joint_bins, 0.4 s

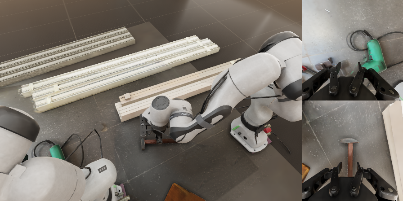R joints 103 19 -29 -127 15 143 -6, 148 77 93, 0 0 -100, 94 -35 1, 55. L joints 10 -4 38 -149 4 146 54, 295 773 123, 1 -1 -100, -16 -99 1, 63. Camera -158 260 979, 51 -23 -83, -42 -91 0

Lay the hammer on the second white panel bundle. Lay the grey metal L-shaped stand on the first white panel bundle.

127 128 129 128 128 128 128 162 140 143 139 141 110 127 140 180
